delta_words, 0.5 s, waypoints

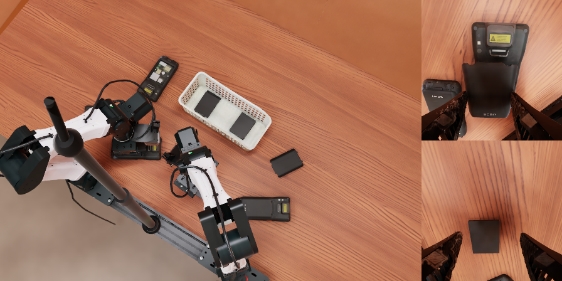R -40 1345 287, -5 100 4, 60 -1 80, 72. L -235 1340 393, 4 100 3, 2 3 -100, 59. Camera 1394, 0 96 28, 100 0 0

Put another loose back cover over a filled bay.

R right 9 down 17 near 13 tipnear 3 ccw 1 tipright 3 close 1 L left 10 down 16 near 9 tipnear 2 cw 1 tipleft 2 close 10
